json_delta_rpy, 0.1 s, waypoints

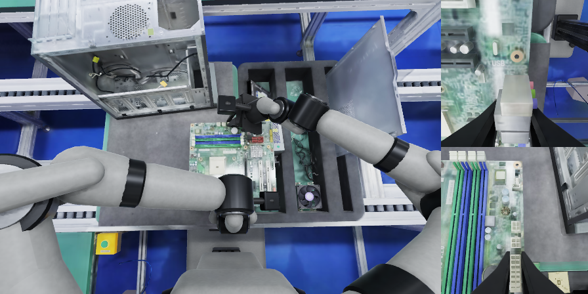R 445 -10 146, 0 61 -79, 100 0 0, 10. L 224 -4 150, -1 0 -100, -100 0 1, 27. Base. Camera 225 15 770, 23 1 -97, -1 -100 -1

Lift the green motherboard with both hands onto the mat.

{"right": {"position": {"x": -0.6, "y": 0.6, "z": -0.5}, "rotation": {"roll": -0.6, "pitch": 0.2, "yaw": 0.3}, "grip": 0.00}, "left": {"position": {"x": -0.3, "y": 0.3, "z": 0.2}, "rotation": {"roll": -0.8, "pitch": 0.2, "yaw": -0.1}, "grip": 0.00}, "base": {"forward": -16.2, "left": 25.5, "turn_left": 0.0}}
